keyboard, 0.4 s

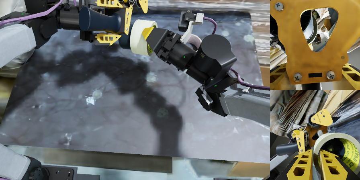R 12 421 343, -76 -4 65, 26 90 36, 11. L -63 385 354, 99 11 -4, 10 -68 73, 60. Camera 663, -5 92 40, 100 5 0

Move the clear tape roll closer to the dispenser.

R> a9 f1 w3 k1 e1 l4 x11 L> x39
